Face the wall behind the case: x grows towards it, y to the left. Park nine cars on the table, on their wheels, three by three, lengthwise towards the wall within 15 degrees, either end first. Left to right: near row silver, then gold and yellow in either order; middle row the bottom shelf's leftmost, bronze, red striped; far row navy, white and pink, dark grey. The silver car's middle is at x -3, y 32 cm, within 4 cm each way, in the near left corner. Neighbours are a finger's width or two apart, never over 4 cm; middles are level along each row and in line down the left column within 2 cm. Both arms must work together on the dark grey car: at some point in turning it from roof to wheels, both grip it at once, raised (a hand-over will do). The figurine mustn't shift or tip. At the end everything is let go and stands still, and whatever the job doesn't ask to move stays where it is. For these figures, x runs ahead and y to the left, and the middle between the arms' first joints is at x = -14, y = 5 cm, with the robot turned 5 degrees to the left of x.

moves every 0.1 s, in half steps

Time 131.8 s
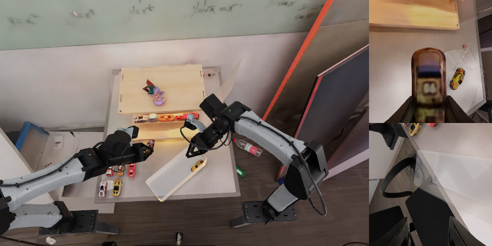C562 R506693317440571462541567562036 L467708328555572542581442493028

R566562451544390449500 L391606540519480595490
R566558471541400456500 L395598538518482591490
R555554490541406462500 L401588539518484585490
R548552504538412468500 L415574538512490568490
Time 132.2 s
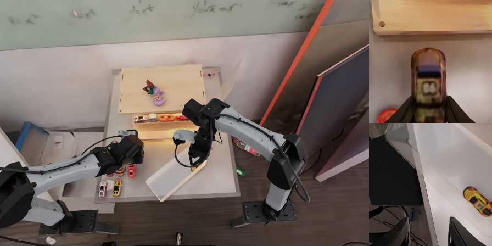C562 R510700314473589462512542590036 L454725333518585549598480498028

R541548509535414472500 L427564536508494553490
R534550520535410474500 L451550526506496535490
R529554528537406474500 L467544520506498521490
R524558533537406476500 L480534516507498513490
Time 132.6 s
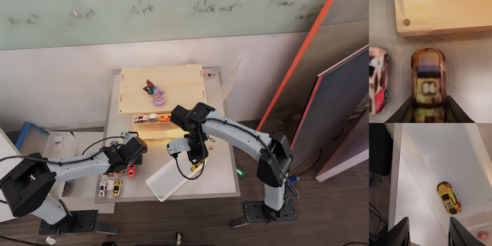C562 R510706317492596474478524595036 L449733335505587550600495499028

R524558537535410478500 L483532510505498509490
R517552540527424479500 L479526506503498508490
R516550538519438478500 L477518503503498508490
R517548530509454477500 L477512503503498508490
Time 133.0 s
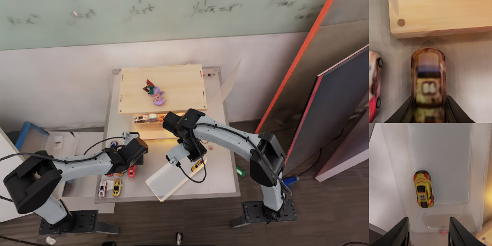C562 R510713322506599490444511582036 L449736337505586551600495498028

R513540526503466478500 L478510501501498508490
R515524514498480482500 L476510499501498510490
R518516504496488485500 L474512499501498510490
R525510495496494485500 L476510497499498510490
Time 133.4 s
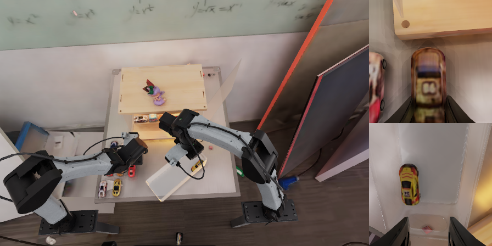C562 R509717327511599495434511574036 L448737337504585552600497498028

R525508491494496485500 L484508498499498506490
R525510489493498487500 L492504499
R525510489493500487500 L496502498
R523510489493500487500 L498502498
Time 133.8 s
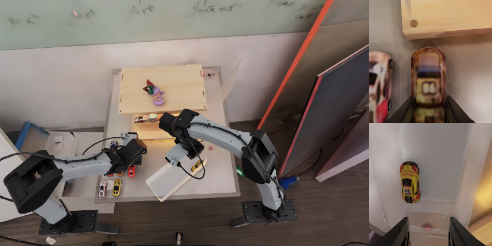C562 R510717327512599495433512573036 L447737337502585553600498499028

R521510488493500489500
R517508492495500491500
R511504495
R506504497
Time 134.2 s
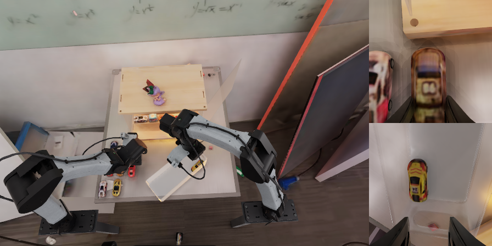C562 R512717326516598493433516573036 L446737337501585552600499499028

R504504498
R502504498
hold
hold
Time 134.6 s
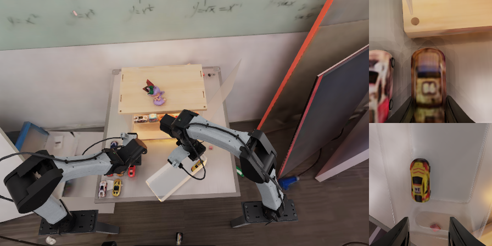C562 R512718325517598493433517573036 L446737337501585552600499499028

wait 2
R502510500500502502500 L500502500
R504522498498504502500 L502506500
R506536497496506502500 L502504500500500500514
R502540496496508504500 L502504500500500500514
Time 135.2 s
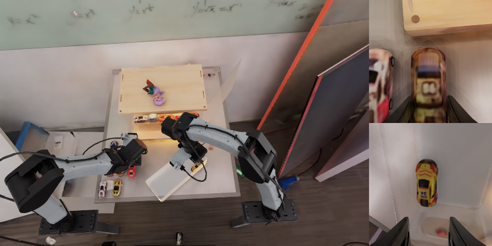C562 R515721324520598491434520572036 L446738337501586552600500499030

R503544494493508505500 L502500500500500498510
R505546495491508505500 L502498500
R505548495491508507500 L506488503502500496500
R503550494491508505500 L507478505505500493500
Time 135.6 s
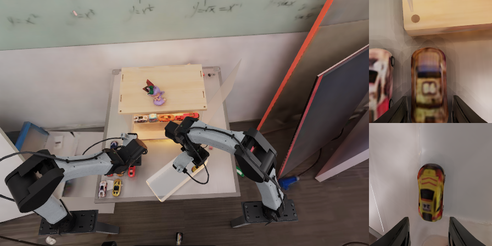C562 R518728322521597487436524573036 L446738337501586552600500499040

R499550494493506507500 L511462507509500489500
R490550497495504507500 L515446510512500485500
R488544501499504508500 L509422511516500480500
R485538504499502508500 L501408508518500480500
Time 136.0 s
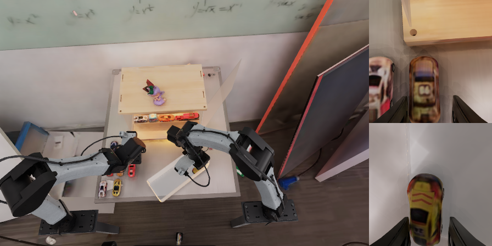C562 R519737320522596484437527573036 L447732338505583556600494499040

R485524506499502508500 L460400495514502485500
R485514504499502508500 L423402483509502495500
R485514504499502508500 L385410470502504504500
R485514504499502508500 L370418459497508510500
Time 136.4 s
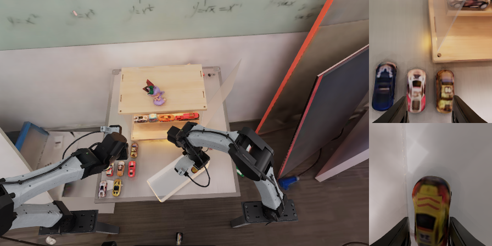C562 R519737321522596484437527573036 L435715338508578562599489501040

R485514504499502508500 L359434451492512513500
R485514504499502508500 L355446447488514517500
R485514504499502508500 L371462449486518516500
R485514504499502508500 L391472451486520516500
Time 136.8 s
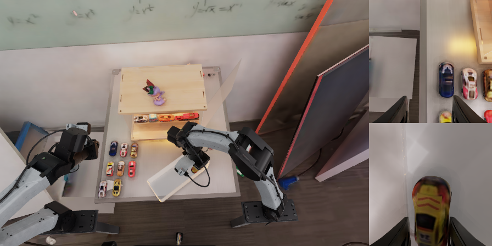C562 R519737321522596484437527573036 L410704333501578562600495505040

R485514504499502508500 L422482459486522513500
R485514504499502508500 L445480467489524507500
R485514504499502508500 L480482480496522502500
R485514504499502508500 L503478490500520498500
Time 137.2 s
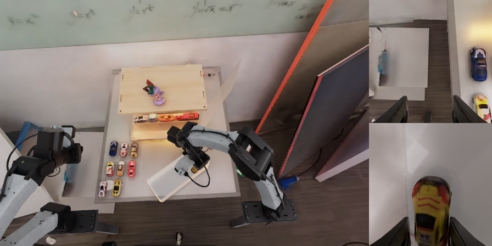C562 R519737321522596484437527573036 L397704329498583556600502502040

R485514504499502508500 L518478498504516496500
R485514504499502508500 L518478502507512495500
R485514504499502508500 L516476504509510495500
R485514504499502508500 L515476506509508495500
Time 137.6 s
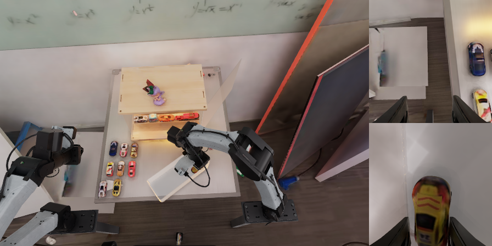C562 R519737321522596484437527573036 L398704328499583555600502498040

R485514504499502508500 L513478506507506495500
R485514504499502508500 L509486505504504496500
R485514504499502508500 L506494503
R485514504499502508500
